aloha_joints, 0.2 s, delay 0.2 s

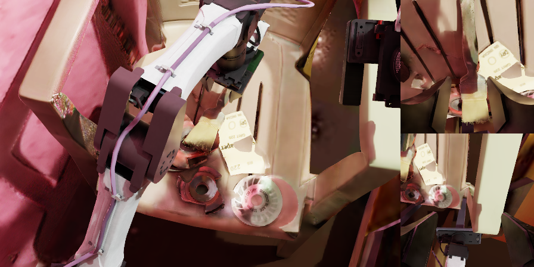R joints -11 86 110 -86 -6 -11, 279 -223 322, 48 2 -88, 2 -100 -1, 87. L joints -26 133 117 -67 0 0, 404 -16 72, 12 -6 -99, -43 -90 0, 49. Camera 13 1 801, 37 3 -93, 7 -100 0
[-0.452, 2.317, 2.044, -1.161, -0.002, -0.007, 0.56, -0.195, 1.499, 1.925, -1.509, -0.109, -0.185, 1.00]

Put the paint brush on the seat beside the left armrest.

[-0.453, 2.320, 1.992, -1.112, -0.006, -0.047, 0.55, -0.195, 1.499, 1.925, -1.509, -0.109, -0.185, 1.00]
